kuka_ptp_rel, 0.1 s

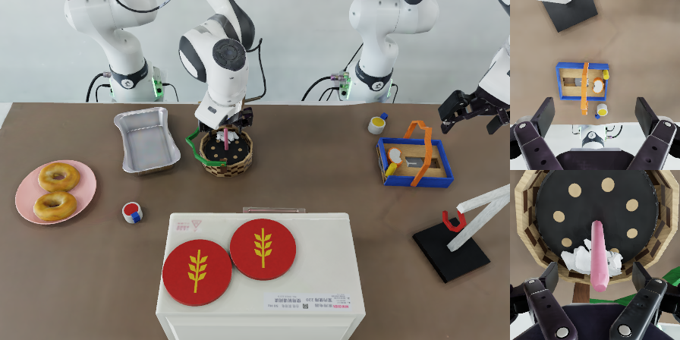R joints 14 1 28 -133 7 122 29, 309 -84 51, -25 -5 -97, 16 -99 1, 80. L joints -7 2 2 -91 -1 87 -1, 541 402 319, -13 -1 -99, 0 -100 1, 88. Camera 1059 -40 887, -59 4 -80, 2 100 3

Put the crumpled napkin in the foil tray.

R: GRIP(79.9)
